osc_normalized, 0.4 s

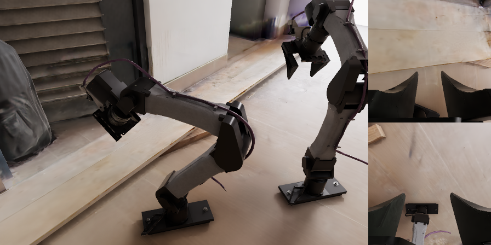R 267 -275 313, 46 0 -89, 1 -100 0, 87. L 190 361 226, 72 20 -67, 51 -81 30, 45. Camera -541 340 746, 80 -19 -57, -23 -97 0

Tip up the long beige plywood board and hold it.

[0.000, 0.000, 0.000, 0.000, 0.000, 0.000, -1.00, -0.206, 0.174, -0.200, -0.163, -0.247, 0.343, -0.02]
